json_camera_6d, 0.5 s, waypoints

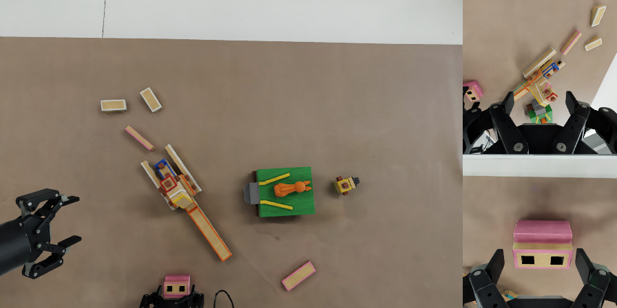R -142 353 782, -1 -12 99, -100 0 -1, 84. L -303 126 584, 37 -15 92, 5 -98 -18, 79. Camera 864, 2 -15 -99
{"right": {"position": [-0.142, 0.353, 0.782], "rotation": [0.004, 0.993, 0.121, -1.000, 0.005, -0.006], "gripper": 0.084}, "left": {"position": [-0.303, 0.126, 0.584], "rotation": [-0.927, -0.114, 0.358, 0.051, -0.982, -0.181], "gripper": 0.079}}

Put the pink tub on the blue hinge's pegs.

{"right": {"position": [-0.145, 0.350, 0.796], "rotation": [0.002, 0.993, 0.120, -1.000, 0.005, -0.024], "gripper": 0.084}, "left": {"position": [-0.303, 0.126, 0.584], "rotation": [-0.927, -0.113, 0.357, 0.051, -0.983, -0.179], "gripper": 0.080}}
